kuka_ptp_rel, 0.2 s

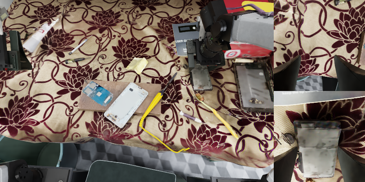R joints 15 122 89 -40 3 11, 418 -209 16, 28 2 -96, 7 -100 0, 74. L joints 13 77 64 -44 7 10, 313 380 161, 56 1 -83, 1 -100 0, 61. Camera 54 -1 558, 43 5 -90, 5 -100 -3

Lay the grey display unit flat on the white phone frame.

R: PTP_REL {A1 -0.03, A2 -1.44, A3 1.34, A4 -0.64, A5 0.00, A6 -0.03}
R: GRIP(33.3)
L: GRIP(59.6)
